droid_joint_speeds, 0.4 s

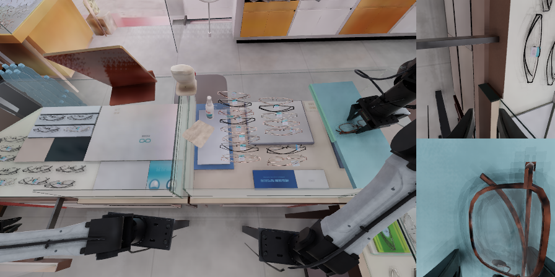R joints -31 135 115 -70 0 42, 394 -465 247, 1 1 -100, -96 -29 -1, 51. L joints 102 152 115 -55 24 6, -28 714 132, 40 6 -91, 91 9 40, 19. Camera 52 0 767, 43 8 -90, 9 -99 -4

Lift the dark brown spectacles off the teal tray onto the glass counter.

[0.00, -0.01, -0.01, 0.00, 0.00, 0.00, 0.49, -0.09, 0.23, -0.01, 0.24, 0.36, -0.04, 0.79]
